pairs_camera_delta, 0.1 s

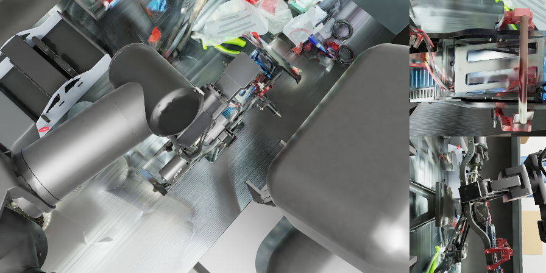R 113 44 804, -75 -65 12, 66 -74 15, 106. L 16 -27 774, 16 3 99, 72 68 -14, 76. Camera 898, 0 -19 -98

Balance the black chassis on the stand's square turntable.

R: rotation rx=-0.1 ry=+0.0 rz=+0.0 grip=-1 | L: position x=+4 y=-4 z=+2 rotation rx=+0.2 ry=-0.1 rz=+0.0 grip=-41
